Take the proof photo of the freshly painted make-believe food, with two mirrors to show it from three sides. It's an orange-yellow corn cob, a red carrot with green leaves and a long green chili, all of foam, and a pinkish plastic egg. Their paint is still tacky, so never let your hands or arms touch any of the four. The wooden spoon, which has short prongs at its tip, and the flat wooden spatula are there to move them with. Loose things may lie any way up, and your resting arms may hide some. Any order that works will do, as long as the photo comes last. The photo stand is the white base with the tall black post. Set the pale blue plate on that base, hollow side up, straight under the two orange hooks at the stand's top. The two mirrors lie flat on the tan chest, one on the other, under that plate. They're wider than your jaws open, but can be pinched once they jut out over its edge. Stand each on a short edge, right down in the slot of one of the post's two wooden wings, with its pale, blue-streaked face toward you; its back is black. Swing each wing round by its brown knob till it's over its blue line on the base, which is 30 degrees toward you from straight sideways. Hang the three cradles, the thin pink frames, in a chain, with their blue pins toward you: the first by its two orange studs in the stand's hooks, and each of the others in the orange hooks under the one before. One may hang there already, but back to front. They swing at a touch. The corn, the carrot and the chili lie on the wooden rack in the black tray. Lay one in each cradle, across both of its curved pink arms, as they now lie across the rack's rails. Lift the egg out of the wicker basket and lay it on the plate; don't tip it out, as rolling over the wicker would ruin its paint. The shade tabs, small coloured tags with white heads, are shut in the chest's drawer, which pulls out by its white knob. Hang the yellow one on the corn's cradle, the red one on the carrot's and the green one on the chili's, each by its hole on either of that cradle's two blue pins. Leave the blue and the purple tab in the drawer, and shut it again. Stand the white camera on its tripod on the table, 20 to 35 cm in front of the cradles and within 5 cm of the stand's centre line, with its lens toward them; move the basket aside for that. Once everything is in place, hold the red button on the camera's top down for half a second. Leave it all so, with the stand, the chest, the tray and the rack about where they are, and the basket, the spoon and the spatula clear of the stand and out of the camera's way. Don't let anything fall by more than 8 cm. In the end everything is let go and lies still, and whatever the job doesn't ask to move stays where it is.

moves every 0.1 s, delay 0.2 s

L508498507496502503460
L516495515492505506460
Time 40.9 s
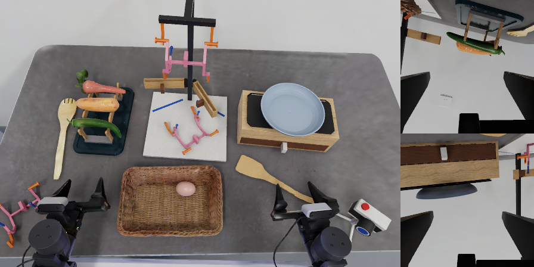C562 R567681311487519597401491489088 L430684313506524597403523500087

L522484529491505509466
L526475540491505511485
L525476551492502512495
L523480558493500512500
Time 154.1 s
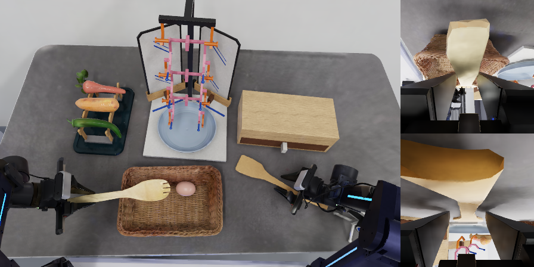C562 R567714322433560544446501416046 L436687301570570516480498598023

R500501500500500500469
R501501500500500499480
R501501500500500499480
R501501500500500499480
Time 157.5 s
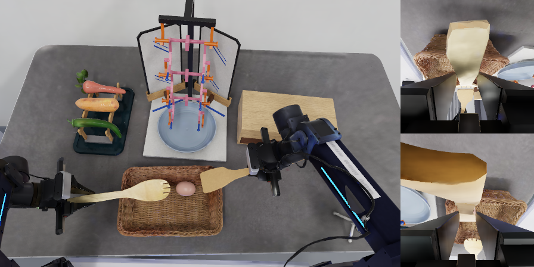C562 R537677317456590502508506401021 L436687301570570516480498598023

hold
R496502500501500496490 L502499501499500506490
R492505499501500492490 L504498501497500511490
R492508500502501488490 L503498502496499515490
R494510502502502487490 L501499503496498516490
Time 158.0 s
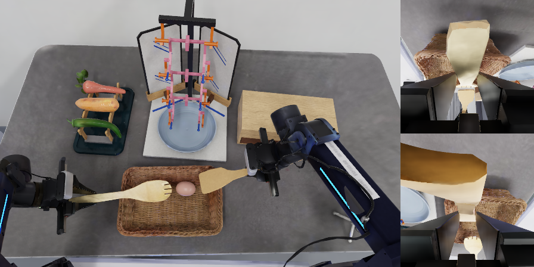C562 R534677316458591501509506401021 L438686301567573514482497598023

R495510502502502487490 L502501504497498515490
R494510502502502488490 L503502504497498514490
R494511502503501488490 L503503505498497513490
R493511502503501488490 L503502506499497513490
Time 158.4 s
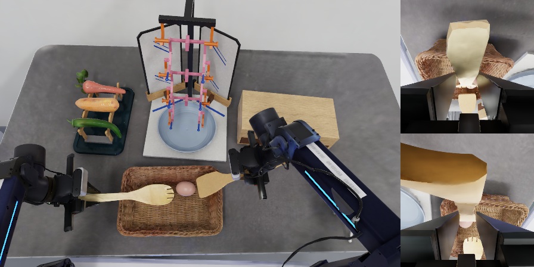C562 R531680315472596503510506401021 L441686301554584510483499599023

R495510502503502491490 L502505506500497509490
R496510503502502495490 L501507506500497505490
R497510503501501498490 L500510506501498503490
R496511502 L501510505
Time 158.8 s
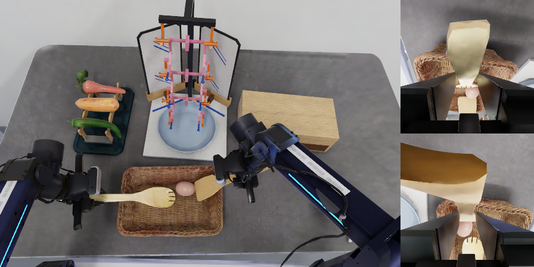C562 R528683315481598505510507401021 L443687301545589509482500598023

R495511501 L501510506
R495511501 L502510506
R498507502 L500507506
R501504502 L498503505
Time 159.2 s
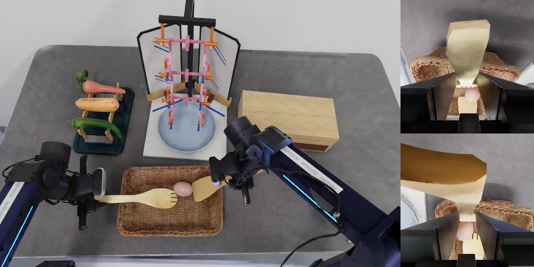C562 R525686314481598504511507401021 L445691301545589509482500598023

R502503502 L497502504
R502503502 L497502504
R502503502 L497501504
R502503502 L496501504
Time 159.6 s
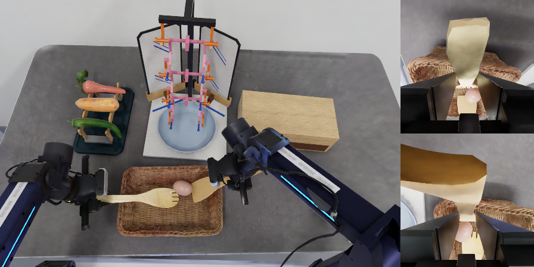C562 R525686314481598504510507401021 L445691301545589509482499598023

R502502502 L496501503
R501501501 L497501502
L497501501
L498501501
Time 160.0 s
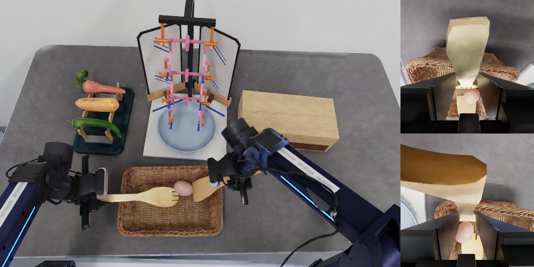C562 R525687315482598505510507401021 L445691302544589510482498598023

hold
hold
hold
hold
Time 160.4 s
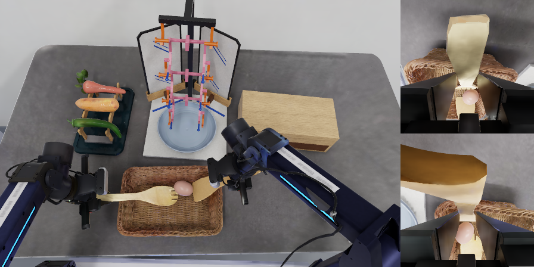C562 R525687315482598505510507401021 L445692302543589510481498598023

L503500501499499499490
L507500502497499499490
L511499502497499499490
L512499502497499499490
L512498503497499498490
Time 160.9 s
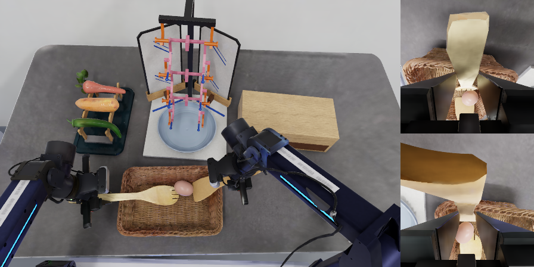C562 R525687315482598505510507401021 L446692303543590508480500598023

L513498503497499497490
L514497503498499497490
L514497503498499497490
L514496503497498497490
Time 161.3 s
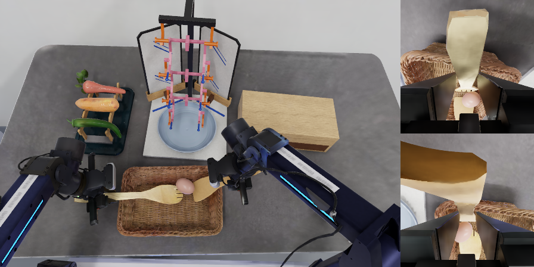C562 R525687315482598505510507401021 L449693304542590505478504597023

L515496504497498497490
L515496503497499496490
L515497503498499496490
R500494501 L512491502499499496490
